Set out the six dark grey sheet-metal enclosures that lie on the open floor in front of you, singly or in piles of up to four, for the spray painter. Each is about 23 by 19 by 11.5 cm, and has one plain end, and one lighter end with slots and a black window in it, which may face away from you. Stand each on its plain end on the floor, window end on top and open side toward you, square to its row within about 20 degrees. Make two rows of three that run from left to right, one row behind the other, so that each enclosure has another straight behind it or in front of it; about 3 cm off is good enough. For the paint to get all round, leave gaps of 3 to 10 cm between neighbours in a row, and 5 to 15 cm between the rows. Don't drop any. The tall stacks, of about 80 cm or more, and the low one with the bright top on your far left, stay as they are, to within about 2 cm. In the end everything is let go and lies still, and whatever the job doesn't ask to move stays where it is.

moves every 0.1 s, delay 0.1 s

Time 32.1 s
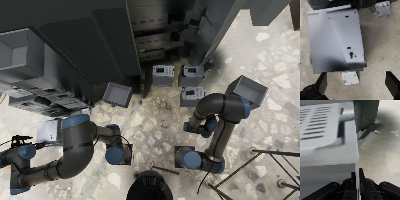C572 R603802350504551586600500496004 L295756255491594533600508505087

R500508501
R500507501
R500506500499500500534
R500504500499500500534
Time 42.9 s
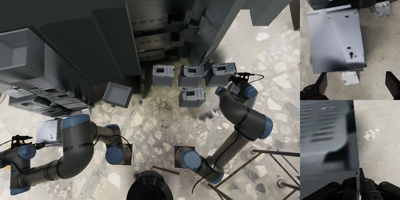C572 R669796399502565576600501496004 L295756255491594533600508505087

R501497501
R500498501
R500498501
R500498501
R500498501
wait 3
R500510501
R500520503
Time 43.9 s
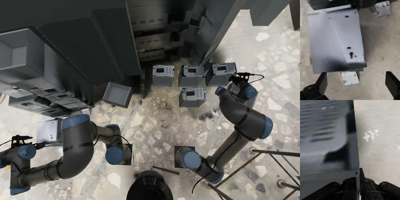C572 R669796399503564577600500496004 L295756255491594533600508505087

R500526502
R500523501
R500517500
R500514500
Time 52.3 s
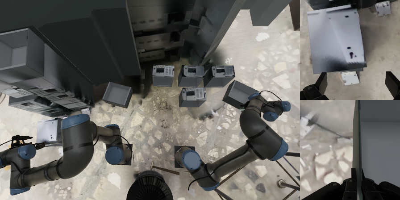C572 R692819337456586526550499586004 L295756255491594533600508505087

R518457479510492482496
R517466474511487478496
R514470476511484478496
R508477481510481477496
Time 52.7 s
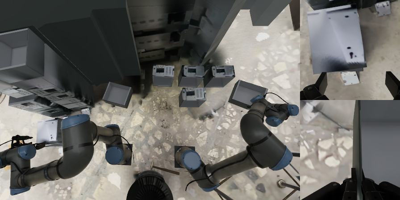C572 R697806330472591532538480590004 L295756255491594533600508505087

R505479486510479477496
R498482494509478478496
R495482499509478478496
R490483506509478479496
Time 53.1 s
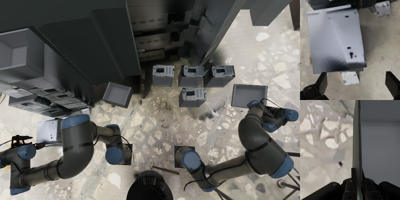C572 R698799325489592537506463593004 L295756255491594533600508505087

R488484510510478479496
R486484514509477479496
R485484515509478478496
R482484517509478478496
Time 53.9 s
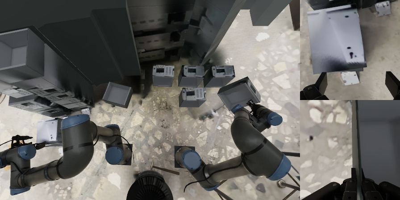C572 R687790334510581557438460567004 L295756255491594533600508505087

R477485519511478479496
R475487519512478480496
R475490519512477480496
R474496518511478481496
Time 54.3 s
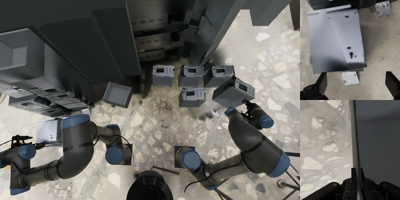C572 R678786341512570571414472542004 L295756255491594533600508505087

R475499517511479480496
R478508514511481483496
R481515511510483484496
R487525506507487489496
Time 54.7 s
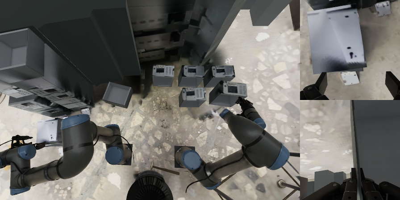C572 R670787346507557582402490516004 L295756255491594533600508505087

R493529503505490491496
R497521501503495496496
R500508501502498498496
hold
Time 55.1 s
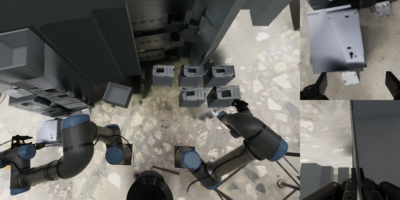C572 R667795347504552585400500505004 L295756255491594533600508505087

hold
hold
R500509502
R500520504
R500525503
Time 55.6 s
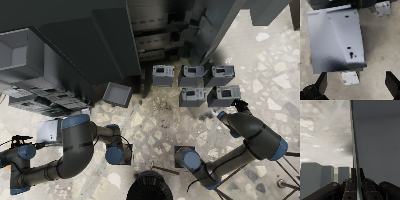C572 R668797348504552586400500505004 L295756255491594533600508505087

R499521502
R499514501
R500511501
R500508501
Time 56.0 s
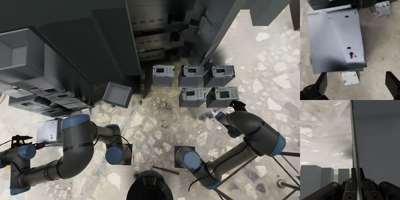C572 R668804348504552586400499505004 L295756255491594533600508505087

R500508500
R499506500500499500534
R500504500500499500534
R500502500500500499534
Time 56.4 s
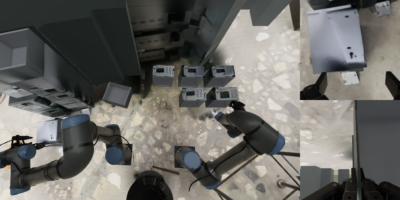C572 R667806349503551586400499504011 L295756255491594533600508505087

R500502499500500500521
R500502499500500500508
hold
hold
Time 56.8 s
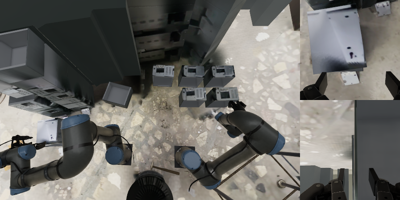C572 R667806349503551586400500504039 L295756255491594533600508505087

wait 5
R499493489 L510502510498505500500
R499485477 L519503520496509501500
R499475460 L534505533494515502495
R499469454 L539506538493518503495
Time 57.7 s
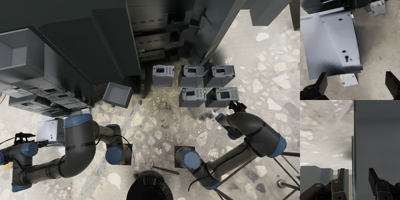C572 R667804343503552586400499504038 L299757260493595531600508497087

R497467452499500499505 L549507546491522503493
R495467456498500498505 L552508550491523503500
R487468470496499496509 L557508551491524504500
R481469482496498496505 L557509550492525504500
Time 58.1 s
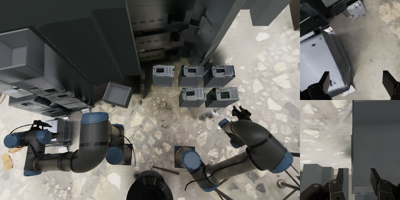C572 R666793327504553585400501504043 L316759276496597522595510470080

R468467502494495495511 L559508549492526505500
R461466512494493495507 L559509548492525505500
R450465526492491493511 L560509547492525505493
R446467532492490493500 L560509546493525505493
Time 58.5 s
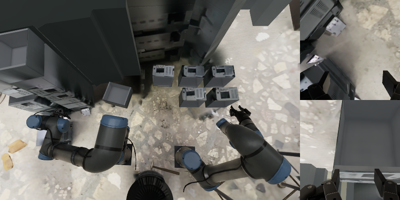C572 R654782327502559581400506497055 L337763293496599513580511441080

R441471540492489493500 L561509545494526505491
R441475543492489494500 L562509543495526506500
R441479544492489493500 L563510543495527506500
R441479544492490493500 L564509542495527506500
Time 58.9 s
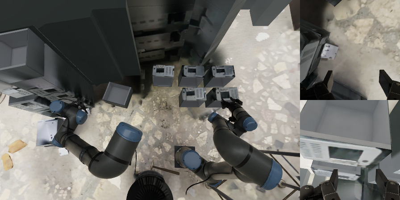C572 R634772341496568574402513483059 L359766309493599507556510418072

R440480543492490492500 L564510542495528506495
R439480542492491493500 L563511541496528506495
R439480540493490492500 L563513541496528507493
R440480539493491492500 L563515541497528507500
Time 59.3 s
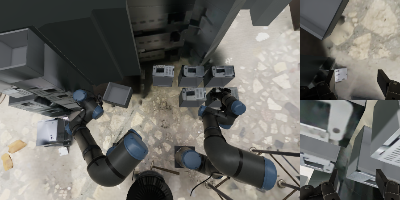C572 R612766357494575565407520469059 L382769324487599505524509403067

R445483534494492492500 L559518538497527507500
R451485529495494493500 L553520535497526507500
R462488521497495495500 L539524529496522507495
R469489517498496496500 L529527524496519506495
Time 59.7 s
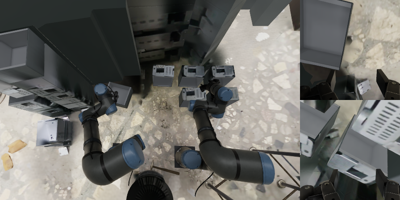C572 R594761368496581559412525459059 L403776338480598507490505401065

R483493509499498498500 L510532517497513505493
R492496504 L500534512497510504500
R500498500 L495524505498505503500
R500498500 L498510502498502501500
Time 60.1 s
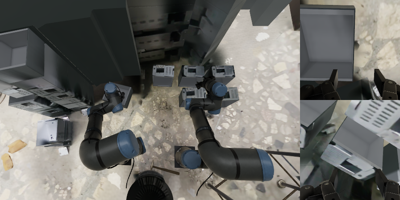C572 R588759372496582557414527456059 L407787344475597507474500403058

R500498500
hold
hold
hold
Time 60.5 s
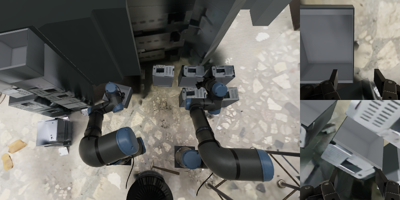C572 R588759372496582557414527456059 L407788344475597506473499404058

hold
L495512501499500496500
L490524502498500492500
L484540504497500486500
L482546504496500484500
L479553505495500482500
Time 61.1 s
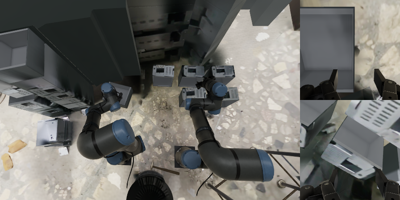C572 R588758372496582558414527456059 L403797345486599503473499404058

L478555505495500482500
L480551505495500483500
L482545504496500484500
L486534504497500488476
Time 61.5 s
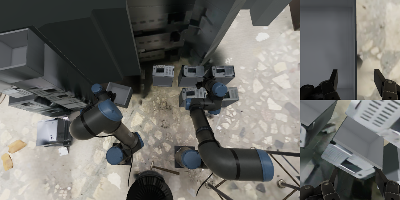C572 R588758372496582558414527456059 L396816347507600497473499404058

L488527503498500490476
L493518502498500494468
L494513501498500495484
L497507500499500498466
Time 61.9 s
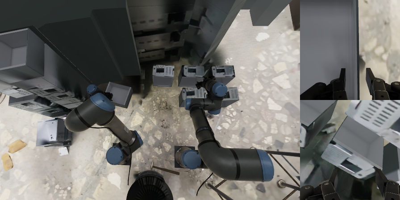C572 R588758372496582558414527456059 L392825348519598494473499404030

L498503500500500499473
L500501500500500500475
L501501499500500499490
hold
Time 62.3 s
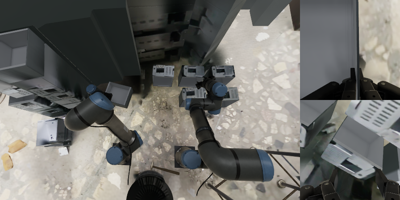C572 R588758372496582558414527456059 L391827348520598494473499404004

L501500499500500500495
L501500499500500500495
hold
hold
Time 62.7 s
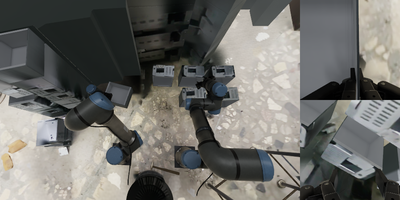C572 R588758372496582558414527456059 L391827348520598494473500404004

hold
L501490499
L501480499
L503464499503502503495
L505457499506504507495
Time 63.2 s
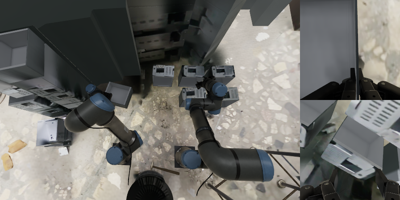C572 R588758372496582558414527456059 L392823348520598494473499404004

L517457499510509511495
L526464501512511513495
L541470505515514515495
L548473508518515517495
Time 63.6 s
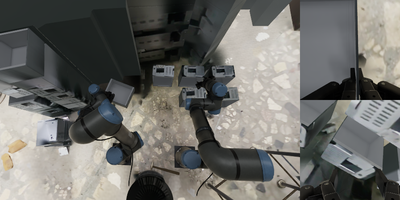C572 R588758372496582558414527456059 L398809348507600504462507408004

L557476510520518517495
L559478510521518517495
L561478510521519516495
L562479508521519516495
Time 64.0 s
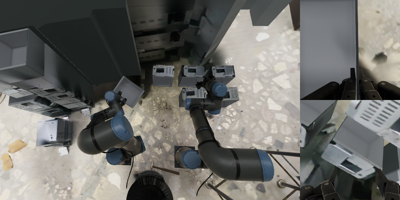C572 R588758372496582558414527456059 L418800351490595529441518421004

L562478506521519515495
L563480504521519514495
L563479503521520513495
L564479503521520514495
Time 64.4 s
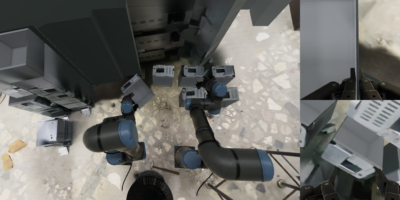C572 R588758372496582558414527456059 L440793353483581556421523444004

L564478503522520514495
L565479503522520513495
L564483502522519513495
L564485503522519513495
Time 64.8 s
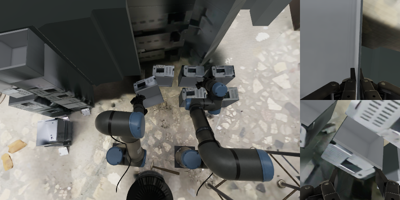C572 R588758372496582558414527456059 L463785354489560579406520472004

L559492502522516513495
L554497501521515512495
L543509500518511511495
L534516500515509509495
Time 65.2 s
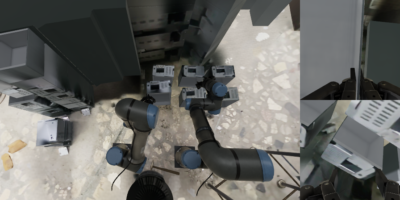C572 R588758372496582558414527456059 L484783355499535594401509496004

L520526500511506507495
L512530500509504505495
L504521500505501503495
L502509500
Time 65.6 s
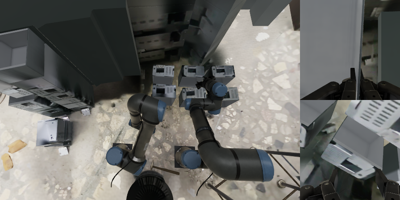C572 R588758372496582558414527456059 L492792355504522597400501504004

hold
hold
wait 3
L500509502
L500519503
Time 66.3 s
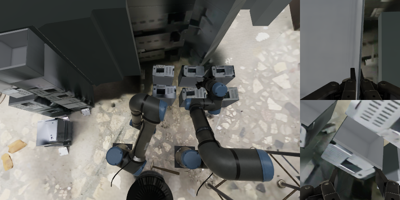C572 R588758372496582558414527456059 L492793355503521598400500503004

L500524503
L500521501
L500515500
L500513500
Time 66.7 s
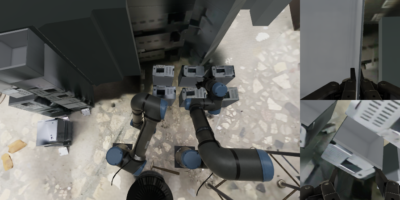C572 R588758372496582558414527456059 L492800355503521598400500503004

L500509500
L500509500
L499506499499500500533
L499505499499500501533
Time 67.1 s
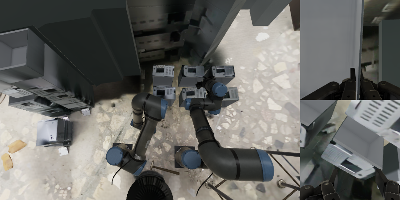C572 R588758372496582558414527456059 L492803356503520598400500503004

L500503499499501501533
L500502500500501501522
L500502500499500500509
L499503500
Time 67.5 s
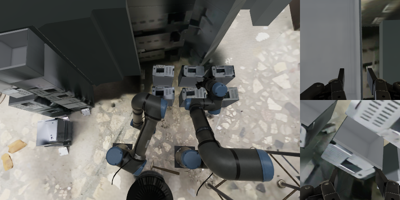C572 R588758372496582558414527456059 L492803356504520598400500504037

hold
hold
hold
L499498487
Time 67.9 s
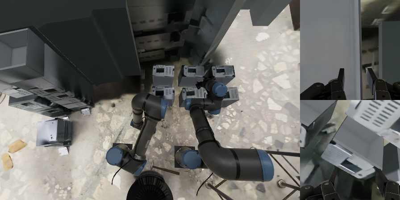C572 R588758372496582558414527456059 L492804356503521598400500504038

L499495474
L499492460
L499491457
L499492461
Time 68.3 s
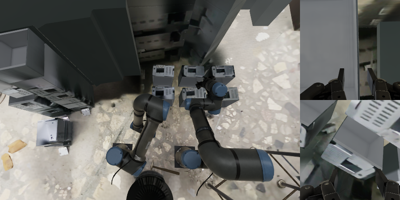C572 R588758372496582558414527456059 L491802346503521598400500503038

L499494467
L500497482
L500499492
hold
